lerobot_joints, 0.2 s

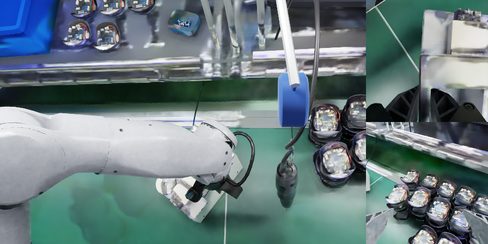R joints -3 41 -3 -98 61 10 63, 256 -506 301, 73 39 -56, 48 -88 2, 82. L joints -31 -102 43 -96 -8 -35 -37, 283 -75 124, -9 6 -99, 54 84 0, 10. Camera 159 -199 966, 30 24 -92, 7 -97 -23
{"right_j1.pos": -3.2, "right_j2.pos": 40.8, "right_j3.pos": -2.7, "right_j4.pos": -97.8, "right_j5.pos": 61.2, "right_j6.pos": 9.7, "right_j7.pos": 63.1, "right_grip.pos": 99, "left_j1.pos": -31.4, "left_j2.pos": -101.6, "left_j3.pos": 43.5, "left_j4.pos": -96.0, "left_j5.pos": -7.9, "left_j6.pos": -34.7, "left_j7.pos": -37.3, "left_grip.pos": 12}

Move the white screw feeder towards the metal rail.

{"right_j1.pos": -3.2, "right_j2.pos": 40.8, "right_j3.pos": -2.7, "right_j4.pos": -97.8, "right_j5.pos": 61.2, "right_j6.pos": 9.7, "right_j7.pos": 63.1, "right_grip.pos": 99, "left_j1.pos": -31.5, "left_j2.pos": -101.6, "left_j3.pos": 43.6, "left_j4.pos": -96.4, "left_j5.pos": -7.3, "left_j6.pos": -34.5, "left_j7.pos": -36.6, "left_grip.pos": 0}
